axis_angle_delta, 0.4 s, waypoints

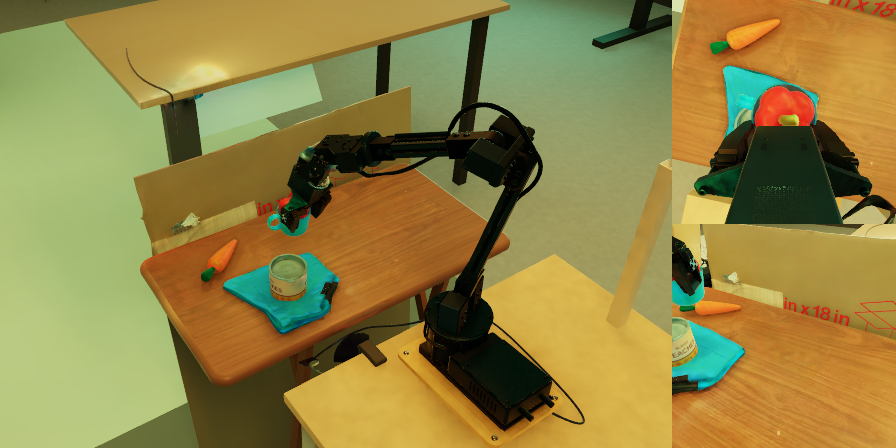R 264 106 146, 36 8 -93, 22 -98 0, 52. Camera -501 563 818, 65 -45 -61, -56 -83 0

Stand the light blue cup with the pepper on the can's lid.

position: -2.5 3.3 -2.7; rotation: -0.26 0.59 0.76 3.0; gripper: 4.1
